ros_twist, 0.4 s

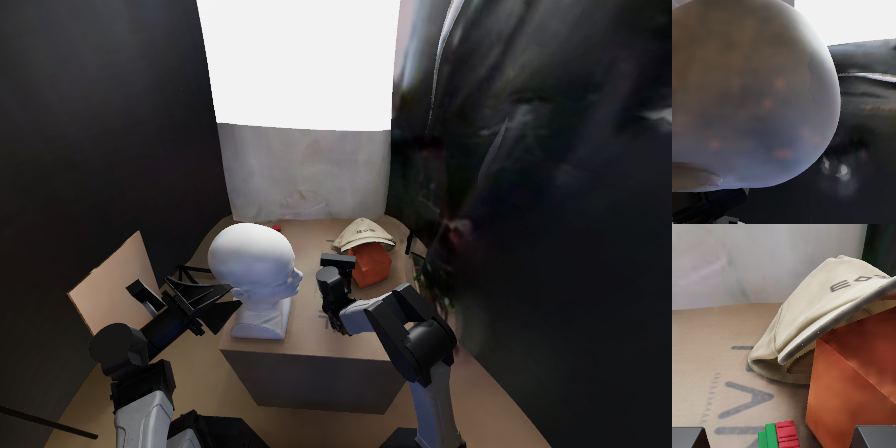R 458 -30 26, 95 -7 -29, -7 -100 1, 25. L 223 186 265, 79 -61 9, -10 1 99, 73. Camera -63 -22 785, 70 1 -71, 4 -100 3

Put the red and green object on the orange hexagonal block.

right_twist: {linear: {x: -0.153, y: -0.033, z: 0.106}, angular: {x: 0.00, y: 0.02, z: 0.09}}
right_gripper: {position: 0.000}
left_twist: {linear: {x: 0.000, y: 0.000, z: 0.000}, angular: {x: 0.00, y: 0.00, z: 0.00}}
left_gripper: {position: 0.073}
